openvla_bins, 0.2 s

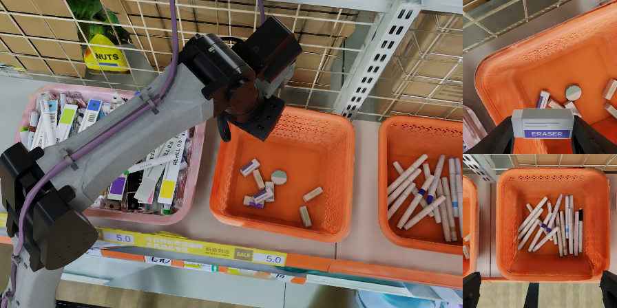R 365 29 533, 5 -9 99, 99 12 -4, 90. L 43 -63 703, 24 13 96, 83 49 -27, 41. Camera 803, 0 -37 -93

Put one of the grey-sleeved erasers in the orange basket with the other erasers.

128 128 128 128 128 128 255 148 134 136 129 130 135 101
